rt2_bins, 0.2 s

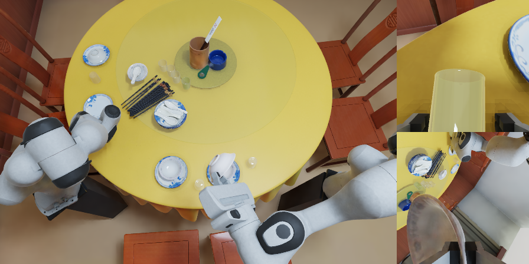R -57 -52 532, 90 43 -11, -22 64 74, 4. L 297 516 25, 4 45 -89, 99 -12 -1, 61. Camera -225 -5 1264, 39 2 -92, 1 -100 -1

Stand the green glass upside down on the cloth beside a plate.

0 128 128 128 128 128 128 255 128 128 128 128 128 128 53
